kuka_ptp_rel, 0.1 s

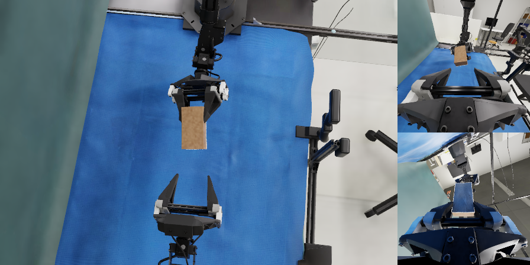R joints -1 12 56 1 -78 -161, 12 -32 194, 2 99 17, -94 -3 34, 46. L joints -2 -32 69 -6 -32 -2, -4 132 219, 1 -98 -18, -99 -3 11, 69. Camera -36 287 1166, 3 -28 -96, -99 -12 0

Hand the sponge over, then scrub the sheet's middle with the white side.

R: PTP_REL {A1 0.02, A2 -0.19, A3 -0.08, A4 -0.22, A5 0.44, A6 -0.92}
R: GRIP(1.2)
L: PTP_REL {A1 -0.33, A2 3.87, A3 -1.31, A4 -0.23, A5 -2.14, A6 -0.94}
